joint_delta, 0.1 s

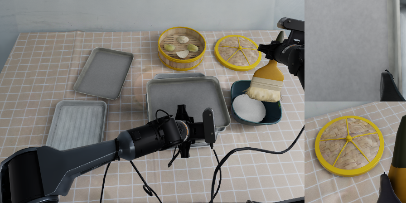R joints -11 94 -79 -12 28 15, 468 -418 236, 74 -25 -63, -33 -95 0, 31. L joints -65 106 -85 16 42 19, 236 -123 137, 37 -40 -84, -92 -3 -38, 24. Camera -3 -2 727, 50 -1 -86, -2 -100 0

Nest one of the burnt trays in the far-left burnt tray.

R500500500500500500469 L508525494507478492501
